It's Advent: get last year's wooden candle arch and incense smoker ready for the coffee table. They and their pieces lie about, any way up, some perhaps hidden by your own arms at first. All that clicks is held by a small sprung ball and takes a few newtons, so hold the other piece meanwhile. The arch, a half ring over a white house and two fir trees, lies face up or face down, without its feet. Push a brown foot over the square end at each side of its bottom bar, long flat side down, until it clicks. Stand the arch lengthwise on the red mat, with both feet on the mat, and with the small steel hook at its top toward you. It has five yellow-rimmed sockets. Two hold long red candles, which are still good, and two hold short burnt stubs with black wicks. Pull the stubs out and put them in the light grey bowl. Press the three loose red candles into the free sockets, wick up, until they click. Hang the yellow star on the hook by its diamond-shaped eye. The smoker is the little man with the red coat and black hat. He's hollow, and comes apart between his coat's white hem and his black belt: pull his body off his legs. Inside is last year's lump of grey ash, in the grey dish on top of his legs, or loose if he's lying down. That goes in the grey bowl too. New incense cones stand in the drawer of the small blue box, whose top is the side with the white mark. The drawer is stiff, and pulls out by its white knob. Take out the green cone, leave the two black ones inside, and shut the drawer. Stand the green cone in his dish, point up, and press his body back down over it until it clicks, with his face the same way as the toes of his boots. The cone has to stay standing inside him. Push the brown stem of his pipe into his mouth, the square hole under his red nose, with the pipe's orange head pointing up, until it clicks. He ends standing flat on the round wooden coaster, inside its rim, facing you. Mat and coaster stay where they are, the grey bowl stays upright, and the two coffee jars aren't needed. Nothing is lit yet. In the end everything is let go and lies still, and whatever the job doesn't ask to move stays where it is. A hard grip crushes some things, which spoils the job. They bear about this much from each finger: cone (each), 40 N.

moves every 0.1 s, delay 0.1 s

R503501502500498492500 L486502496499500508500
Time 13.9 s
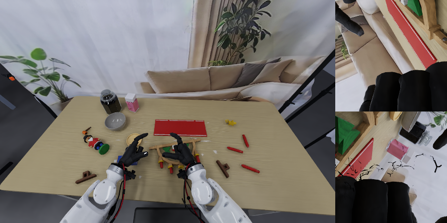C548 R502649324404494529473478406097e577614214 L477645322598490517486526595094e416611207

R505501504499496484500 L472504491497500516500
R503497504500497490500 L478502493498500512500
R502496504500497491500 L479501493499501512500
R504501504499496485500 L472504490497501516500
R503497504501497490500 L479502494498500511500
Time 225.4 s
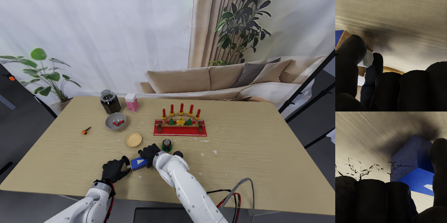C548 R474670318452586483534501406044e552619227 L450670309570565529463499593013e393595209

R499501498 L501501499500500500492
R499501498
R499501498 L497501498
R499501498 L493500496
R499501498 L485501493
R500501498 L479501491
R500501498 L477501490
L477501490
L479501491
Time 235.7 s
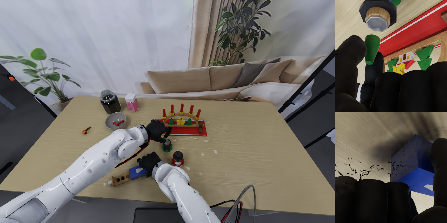C548 R474670307453587484534501406044e555618218 L500645337553582477537501593010e408604252

R498501498 L504506504500502500496
R499501498 L504506503
R499501498 L503506503500502500496
R498501498 L505506502
R498501498 L502504502
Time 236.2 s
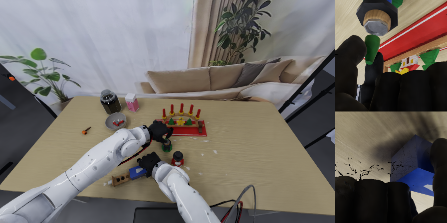C548 R474670307453587484534501406044e555618218 L502649338552582475541502591010e410605254

R499501498 L501501501
R499501498
R498501498
R498501498
R499501498
R499501498
R498501498
R498501498
R499501498 L501503500
R499501498 L501506500500500501496
R498501498 L501507500
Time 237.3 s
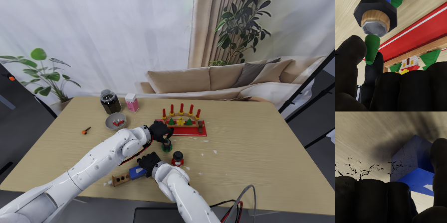C548 R474670307453587483534501406044e555618218 L502650338552582475541501591010e411605254

R498501498 L500506500
R499501498 L500507500
R499501498 L500508500
R498501498 L500505499
R498501498 L499502499
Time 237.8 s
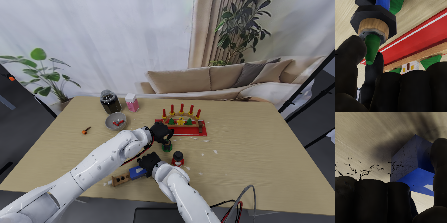C548 R474670307453587483534501406044e555618218 L503653339551582476541501591009e412606254

R499501498
R499501498
R498501498
R498501498
R499501498
R499501498
R498501498 L500500500500500500516
R498501498 L500499500500500500516
R499501498 L500499500500500500508
R499501498
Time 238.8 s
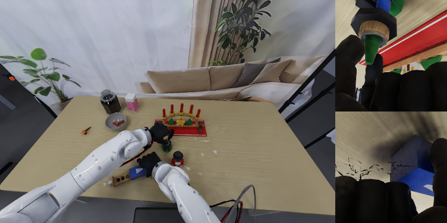C548 R474670307453587483534501406044e555618218 L503653338551582475541502591016e411605254

R498501498 L500485500
R498501498 L499470500
R499501498 L488465505501496498500
R499501498 L476468508502492497500
R498501498 L468478506501491498500
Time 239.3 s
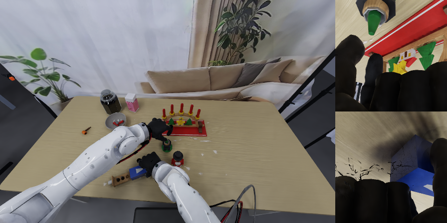C548 R474670307453587483534501406044e555618218 L498641339555581479536500593016e407603252

R498501498 L467484503500491497500
R499501498 L467487504500490497500
R499501498 L466490499501490497500
R498501498 L466491493501490497500
R498501498 L469495491500491497500
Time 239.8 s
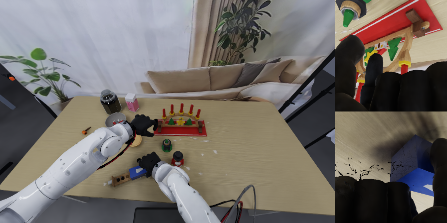C548 R474670307453587483534501406044e555618218 L480635340562578489519498598016e397599243

R499501498 L471497487500491497500
R499501498 L470499482500491497500
R498501498 L469501479500491497500
R498501498 L469501479500491498506
R499501498 L469502479500491498506
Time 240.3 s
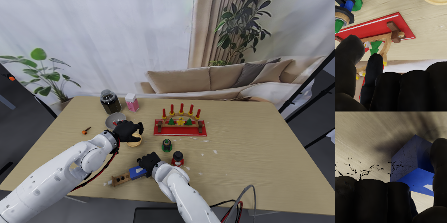C548 R474670307453587483534501406044e555618218 L467634333567575499504497600017e388593230

R499501498 L470501479500492497500
R499501498 L482502486500495499500
R498501498 L482504485500495499506
R498501498 L477504481500493497506
R499501498 L472508479499492498500
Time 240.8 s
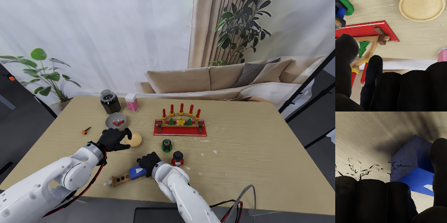C548 R474670307453587483534501406044e555618218 L453634323570571510490496599025e382582218

R499501498 L476513477500493499500e496484478
R498501498 L478518476500494499500e500489477
R498501498 L480520476499494498500
R499501498 L481523477499494498500
R499501498 L483525476499495499500
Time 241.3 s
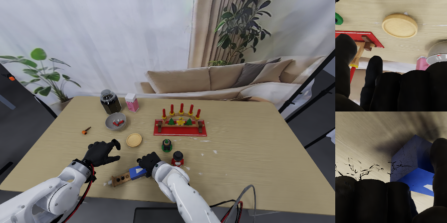C548 R474670307453587483534501406044e555618218 L443641313571569517480496598025e380576209

R498501498 L483526476499495499500
R499501498 L483526476499495499500
R499501498 L483527476499495499500
R498501498 L484528475499495499500
R499501498 L490518484499497499500
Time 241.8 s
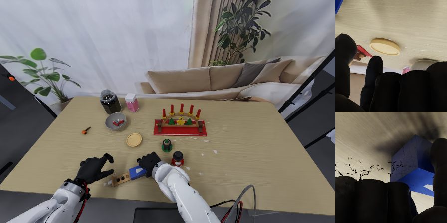C548 R474670307453587483534501406044e555618218 L435652302570567523472496596025e383575202

R499501498 L491518484499497499500
R499501498 L487521481501496499500
R499501498 L485528475499496499500
R498501498 L491518484499497499500
R498501498 L497518489499497499500
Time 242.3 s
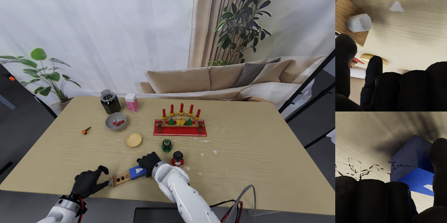C548 R474670307453587483534501406044e555618218 L429662293570566528466497594025e386578197

R499501498 L500524488500497499500
R499501498 L511521495
R499501498 L521511506
R499501498 L524503511
R498501498 L524500510
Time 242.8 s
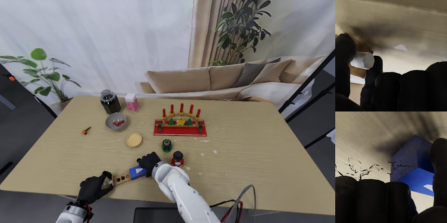C548 R474670307453587483534501406044e555618218 L433670291570565529463498593025e391585195

R498501498 L524499510
R499501498 L524499510
R499501498 L515499506
R499501498 L514499505
R499501498 L515499506
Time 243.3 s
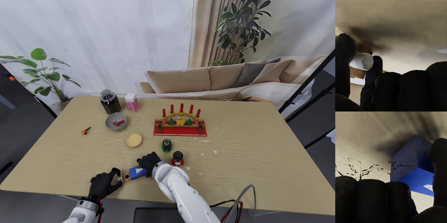C548 R474670307453587483534501406044e555618218 L442671295570565530463498593025e395590196

R498501498 L516499507
R498501498 L510499504
R499501498 L509499503
R499501498 L509499504
R498501498 L510499504
